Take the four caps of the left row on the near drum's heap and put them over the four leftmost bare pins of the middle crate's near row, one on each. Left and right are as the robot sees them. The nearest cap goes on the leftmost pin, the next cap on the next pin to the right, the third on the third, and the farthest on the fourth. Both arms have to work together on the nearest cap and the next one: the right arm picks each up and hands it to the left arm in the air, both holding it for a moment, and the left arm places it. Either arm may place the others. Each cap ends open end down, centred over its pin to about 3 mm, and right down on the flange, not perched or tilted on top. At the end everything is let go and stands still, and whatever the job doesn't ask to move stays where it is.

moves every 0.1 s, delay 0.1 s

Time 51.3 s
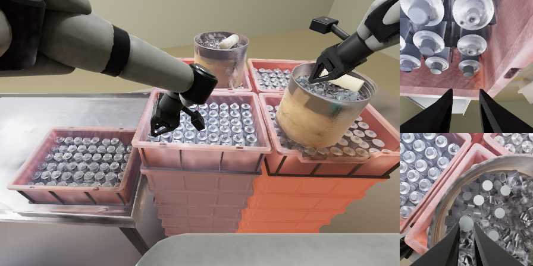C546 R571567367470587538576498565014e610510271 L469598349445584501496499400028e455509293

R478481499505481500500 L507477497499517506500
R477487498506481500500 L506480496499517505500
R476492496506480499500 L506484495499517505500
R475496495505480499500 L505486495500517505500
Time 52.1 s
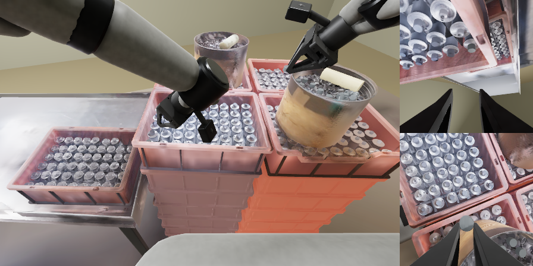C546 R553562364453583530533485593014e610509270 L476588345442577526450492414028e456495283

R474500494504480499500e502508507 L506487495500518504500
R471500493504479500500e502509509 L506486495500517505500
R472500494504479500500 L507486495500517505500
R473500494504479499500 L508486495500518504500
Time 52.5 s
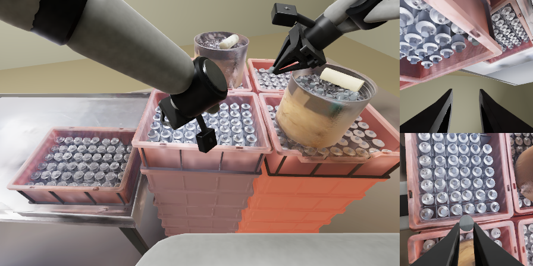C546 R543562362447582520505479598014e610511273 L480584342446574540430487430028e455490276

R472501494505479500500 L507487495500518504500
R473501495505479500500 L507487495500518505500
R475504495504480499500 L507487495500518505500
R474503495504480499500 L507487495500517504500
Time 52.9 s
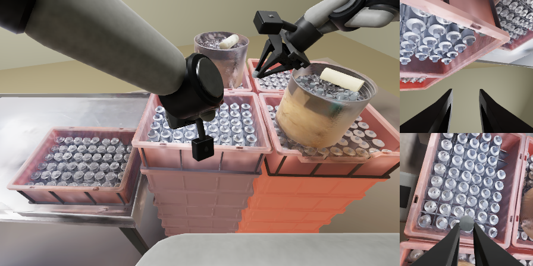C546 R531563359443582508473472592014e608515278 L485579340455571554413481454028e454485267

R473502494505479500500 L507487495500517504500
R473503495505479500500 L508486494500517504500
R474504495504480499500 L508487494500517504500e488496480
R473504494504479499500 L507487495500518504500e487498481
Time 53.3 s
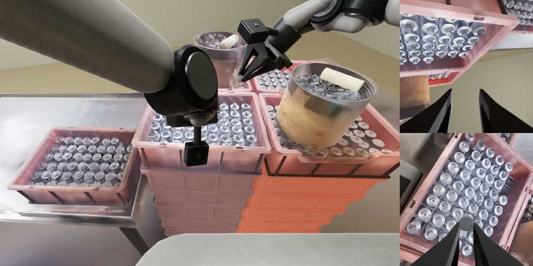C546 R522565357443582498451468581014e605519285 L488575337464569563407475474028e453483260

R473502494505479499500 L508487494500518504500
R473503494505479500500 L510485494500517504500
R473503494505479500500e484520522 L509488496500517504500
R474504494504479499500e482520522 L508489499500517504500
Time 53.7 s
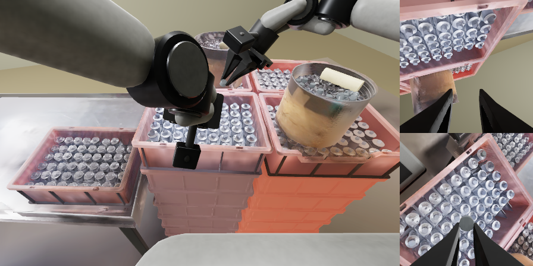C546 R511566354446583487428463558014e598526293 L493571335480569570405469503028e450482253

R476505494504481499500 L507491504499517505500e492501494
R478504495504484500500 L508492509500517505500e493502500
R484501496503488500500 L510493517500516503500
R490500498501493500500 L510495518499515503500
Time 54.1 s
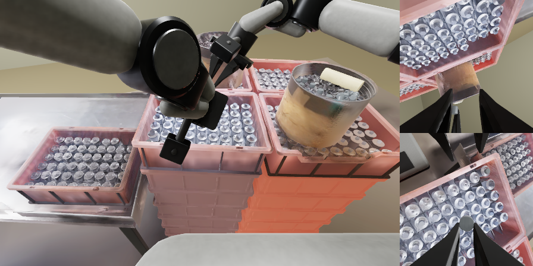C546 R504567353450584480418461542014e593530299 L496569337491569572410464524028e449482252

R495499499501496500500 L508496515500510502500
Re496491501 L508498511500506501500
Re497489499 L507499510500505501500
R499497501 L507497511500504501500
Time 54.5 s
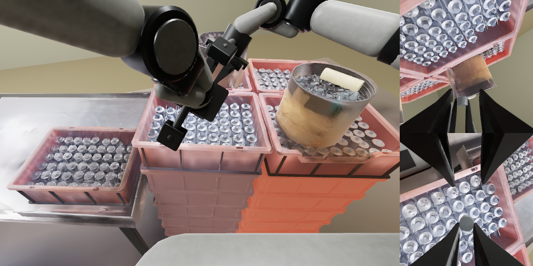C546 R504569352452585479416463540014e591530300 L498568343498569573413462533028e450482255

R498495500 L506498508499504501500
R498496500 L506497508500504501500e499502509
R498497499 L505498508500503501500e498502508
R499498500 L503498508500502501500
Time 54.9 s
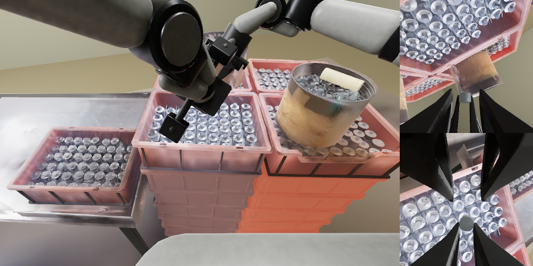C546 R503568353451585479416462539014e591529300 L501568346500569572415462537028e450483258

Re498491499 L502498508
Re498491499 L504498504
L503498502
R499498499 L501498502
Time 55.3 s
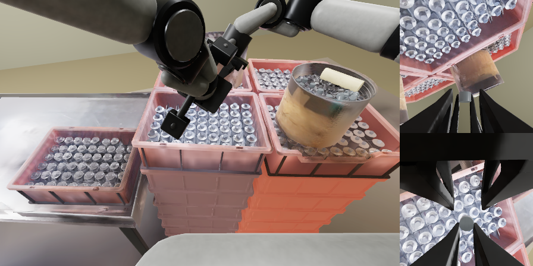C546 R503568353451585479417461539014e590527300 L501568347500569572416461537028e451483260

L501498501
L502498501
L502498501
L502498501
hold
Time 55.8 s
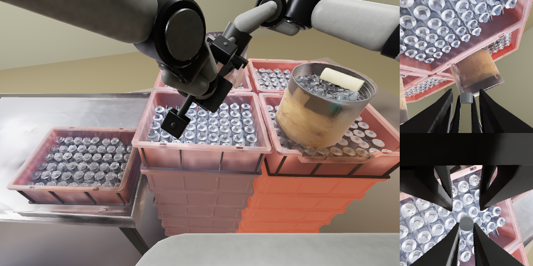C546 R503568353451585479417461539014e590527300 L501568348500569572416461538028e451483260

hold
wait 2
L501499503
L502499505
L503498506
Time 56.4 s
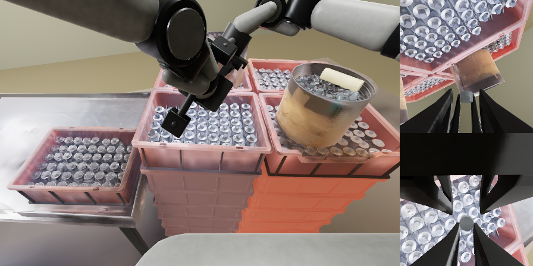C546 R503568352451585479417461539014e590527299 L501568349500569572416461538028e451483261

L503499504
L502499502
L500500499
hold
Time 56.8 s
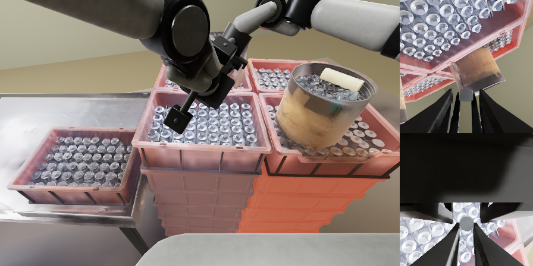C546 R503568352451585479417461539014e590527299 L502568350500569573416461538028e452483262

hold
L499499500500500500481
L499499500500501500481
L500499500500500500490
hold
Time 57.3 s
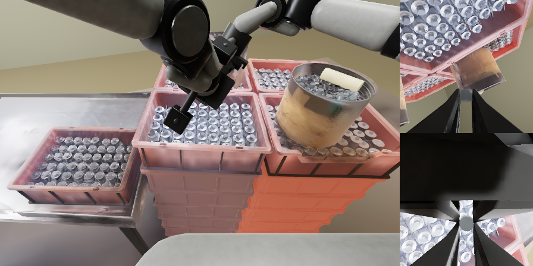C546 R503568353451585479417461539014e590527299 L502568350501569572416461538013e452483262

hold
hold
L499499500500500500505
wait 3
R501499500500500500514
R500499500500500500513
R500499501500500500509
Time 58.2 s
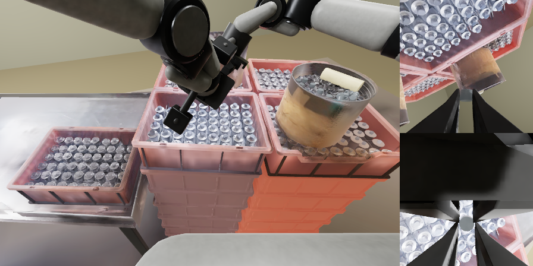C546 R503568353451585479417461539025e590527300 L502568350501569572416461538013e452483262

hold
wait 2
R506498507499503499500 L495500492500498499500
R511497515499505499500 L491500483500495499500
R516497517498511500500 L486501478501489498500
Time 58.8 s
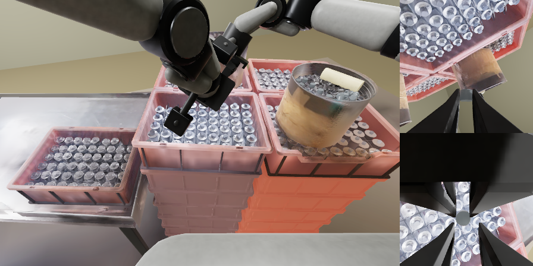C546 R505568355450584480418461542025e591526299 L502568346500570572416462538013e451483260

R516497514497515500500 L483499479502485497500
R517498509496518500500 L484501483501482496500
R517498507496520499500 L486501488501480495500
R517497505496520499500 L489504495501480496500
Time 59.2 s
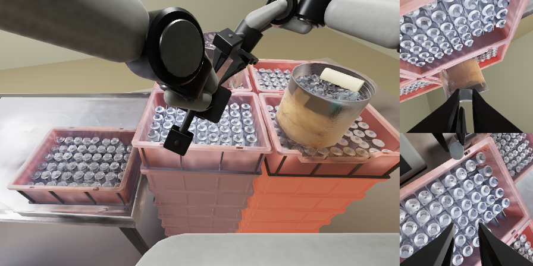C546 R511567360446583489432465565025e595523295 L496569339486568572406467512013e448483256

R517496505496521499500 L489507498501481496500
R518496505496521500500 L491509502500481496500
R517497505496520500500 L492510502500481496500
R517497505496521499500 L494510503500481496500
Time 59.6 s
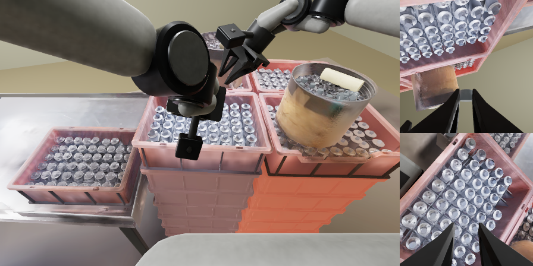C546 R516567361444583498451469582025e599519290 L492572339473569567405472489013e449484260

R517497504496521499500 L494508505500481496500
R516496504497520499500 L494509505500481496500
R517497505497520499500 L493509504500481496500
R517498504496520500500 L494509504500481496500
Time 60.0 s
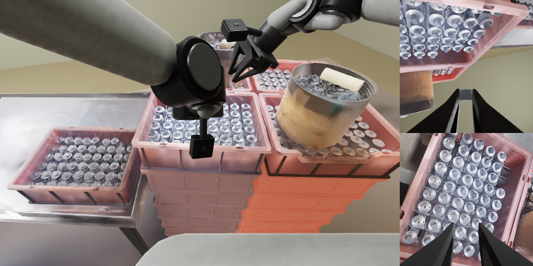C546 R521566363446584509477475594025e601514286 L490575342460570559409479463013e451487268

R517498504496521500500 L494509504500481496500
R517498505496521499500 L494510503500481496500
R516497504496520499500 L494510503500481496500
R516497504496520499500 L494510503500481496500e503512520
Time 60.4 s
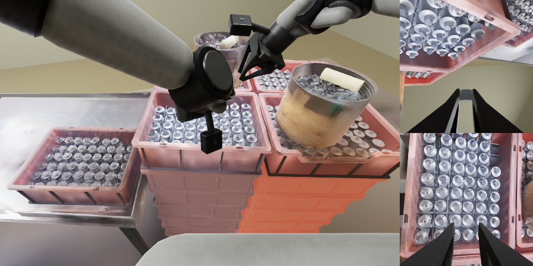C546 R527566365450585519506481598025e602512284 L487579344450571548421486440013e453491276

R516497503496520499500 L495509502499481496500e504512519
R516497503496520500500e502502501 L494510502499481495500
R515496504496520500500e502503503 L494510503500481495500
R516498504496520500500 L494510502499481496500
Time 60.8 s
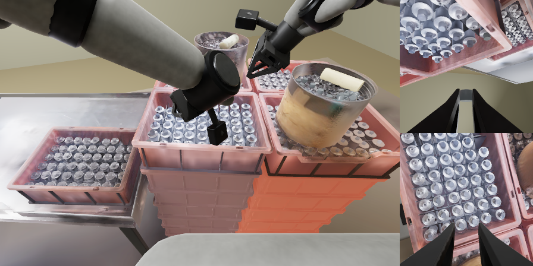C546 R533564366457586528534486593025e602512284 L484582346443574535440492421013e455496283

R516502502495520499500 L496510501499481496500
R516499505496520499500 L496510502500481495500
R516498505496519500500 L496510501499481495500e512506512
R523500505495520500500 L495510501499481495500e514505511
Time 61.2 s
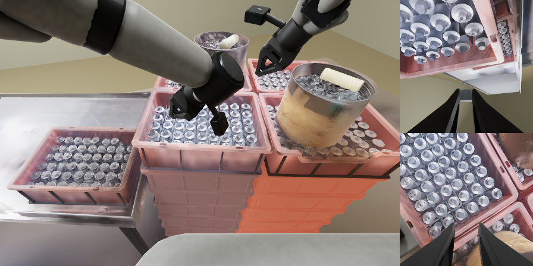C546 R539565368467588534559492580025e601512285 L481587347441578519464495407013e457500288

R530501506495520500500 L497508504501482496500
R534501508496519499500 L496510503500482496500
R537501508496519499500 L497510501499482495500
R526501505497512500500 L498507498499488496500
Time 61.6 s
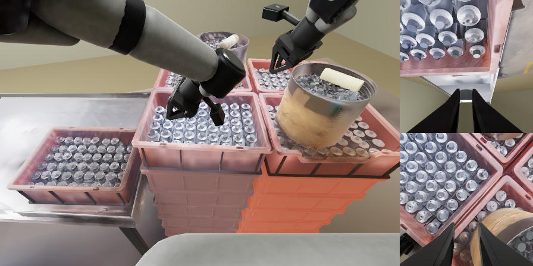C546 R552565371477590536579496561025e601513286 L478590350442581507488499401013e460504292

R525500505497512500500 L497509497499488496500
R532501506496516500500 L495511496499485496500e506505506
R529500506497513499500 L494509497499488497500e508502504
R525501504497511499500e493488498 L495510498500491498500
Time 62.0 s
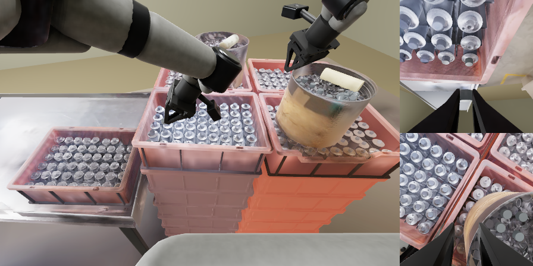C546 R564567374483592536590500544025e600512286 L476593350446584497506500400013e461508295

R526502504497513499500e491485498 L493514495499489498500
R522497507499511499500 L494513496499491498500
R513498505500507499500 L499515497499495498500
R509504503499505500500 L501515498500496498500
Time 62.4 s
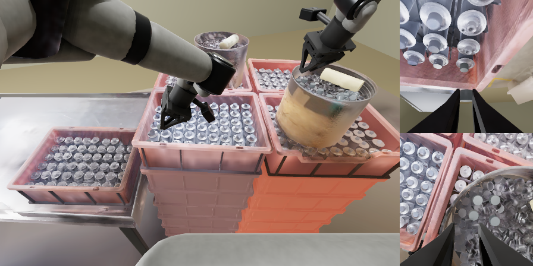C546 R572567376489593535595499532025e598510285 L474598349448585492515500401013e461511296

R508506502499505500500e491491500 L500515497500496498500
R507507501499503500500e491488499 L501513497499498498500
R500501501 L502510499
R497496503 L501508499e506502503
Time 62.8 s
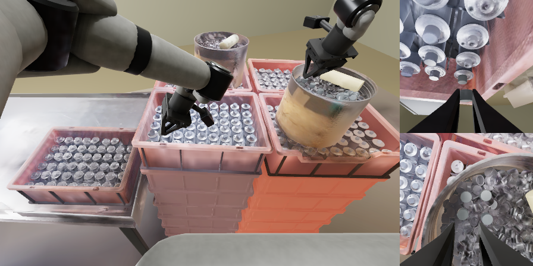C546 R574571376490593534596500527025e597508286 L473604348449586490518499402013e460514298

R499503501 L503507500e507501503
R500504500e493492499 L502507499
R501506499e492491499 L501507498
R499500501 L500508497
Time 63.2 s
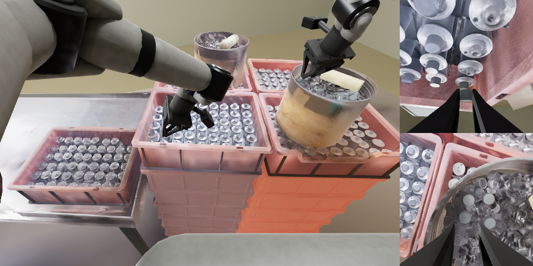C546 R575574375491594533596499528025e595507285 L474606349450586490519500402013e461515299

R497494503 L500505498
R498498501 L501502498
hold
hold
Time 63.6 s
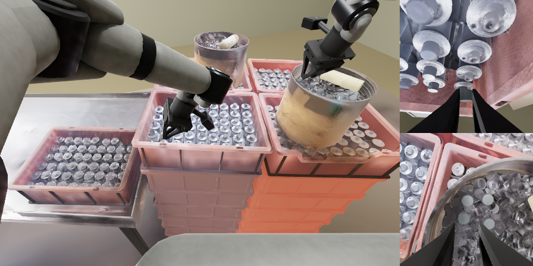C546 R575573376491593535596499528025e595506285 L474607349450586490518499402013e461516299

hold
hold
hold
hold
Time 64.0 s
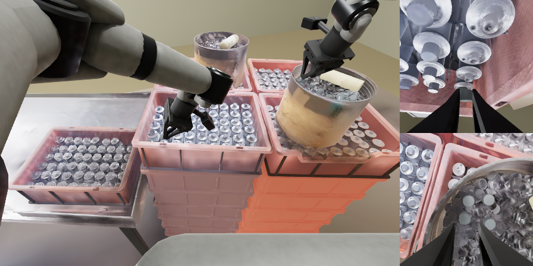C546 R574573376490593535596500528025e595506285 L474608348450586490519499402013e461516299

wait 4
R499505500 L499501499
R499511500 L499502499
R500514500 L499502499
R501513498 L498501499
R500510498e494496501 L498501499
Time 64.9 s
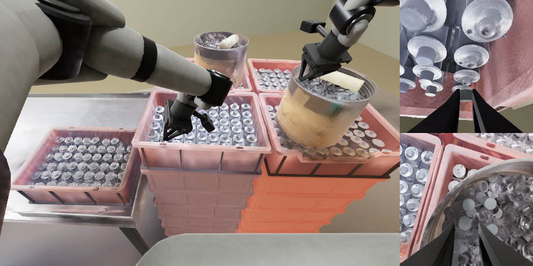C546 R574576377489593535596501528025e594507286 L474609348450586490518499402013e461517299

R501508499e493494501 L498501499
R498505501 L498501499
R497502503 L498500499
R499505500 L499500499e504497500
